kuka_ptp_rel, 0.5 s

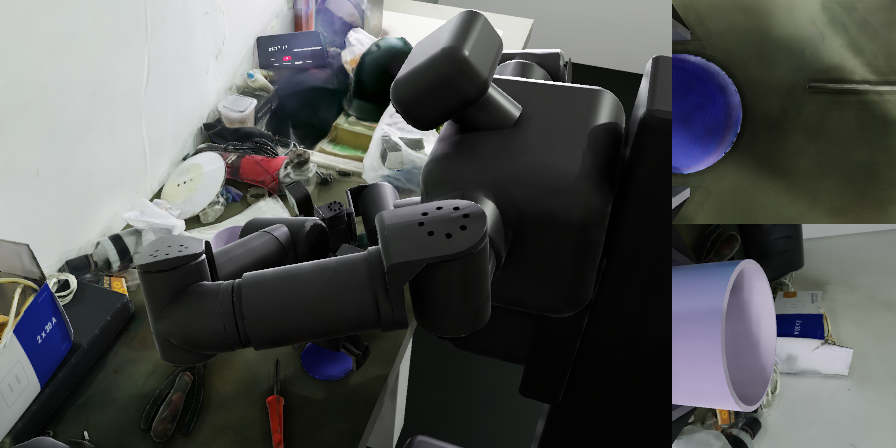R joints 8 -23 24 -108 -14 3 21, 415 -11 90, 64 76 -10, 76 -64 -1, 94. L joints -85 26 -115 -126 88 63 22, 214 40 2, -1 -14 -99, -100 8 0, 106. Camera -90 791 996, 28 -71 -65, -93 -36 0

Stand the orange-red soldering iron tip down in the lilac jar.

R: GRIP(74.9)
L: PTP_REL {A1 -6.84, A2 6.18, A3 4.54, A4 -7.33, A5 13.00, A6 2.70, A7 5.39}
L: GRIP(100.3)
